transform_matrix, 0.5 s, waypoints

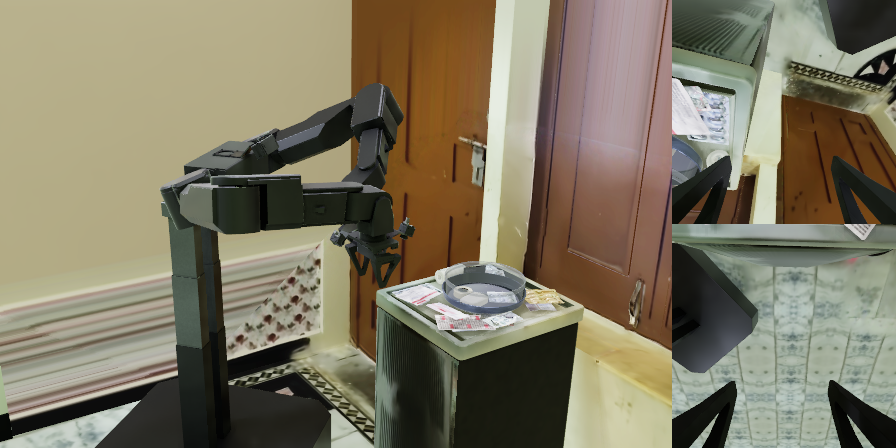R 548 -234 130, 0 0 -100, 77 -64 0, 72. L 484 -13 102, 13 28 -95, -89 45 1, 78. Base. Camera 924 -1708 804, -28 90 -34, 95 30 0
right matrix: 0.642 0.767 0.000 0.548 0.767 -0.642 0.004 -0.234 0.003 -0.002 -1.000 0.130; gripper: 0.072
left matrix: -0.431 -0.892 0.133 0.484 -0.848 0.452 0.278 -0.013 -0.309 0.007 -0.951 0.102; gripper: 0.078
base: 0.000 0.000 0.000

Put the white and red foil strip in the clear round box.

right matrix: 0.642 0.766 0.013 0.548 0.766 -0.643 0.011 -0.234 0.016 0.003 -1.000 0.130; gripper: 0.073
left matrix: -0.432 -0.892 0.133 0.484 -0.848 0.452 0.277 -0.013 -0.307 0.007 -0.952 0.102
base: 0.024 -0.006 0.000
